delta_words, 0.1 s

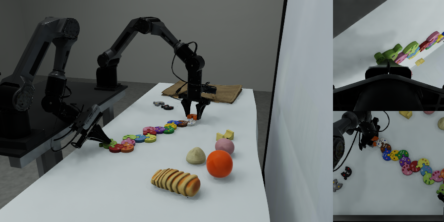R -207 435 899, 79 61 1, 42 -56 71, 0. L 113 431 1137, -1 100 0, -79 -1 62, 49. Camera 459, 0 34 94, 100 0 0

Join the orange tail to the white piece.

R left 3 down 4 near 1 tipnear 1 tipleft 2 L right 1 down 4 cw 1 close 42
